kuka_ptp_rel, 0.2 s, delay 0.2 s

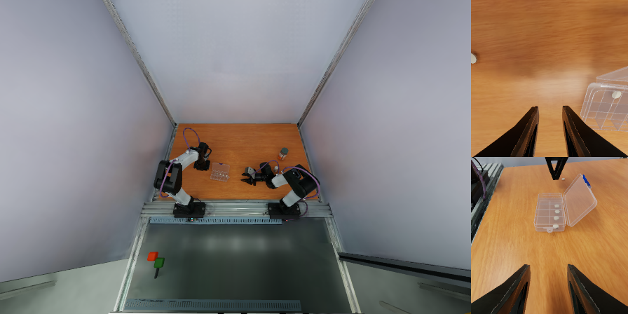R joints 32 92 16 41 -43 -25, 202 -45 60, 15 90 -42, 98 -17 -2, 36. L joints -15 93 56 -51 0 -10, 267 233 56, 3 -1 -100, -8 -100 0, 24. Camera -162 6 967, 50 0 -86, 0 -100 0

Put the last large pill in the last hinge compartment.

R: GRIP(35.9)
L: PTP_REL {A1 3.20, A2 0.82, A3 0.67, A4 0.00, A5 0.15, A6 1.02}
L: GRIP(24.9)
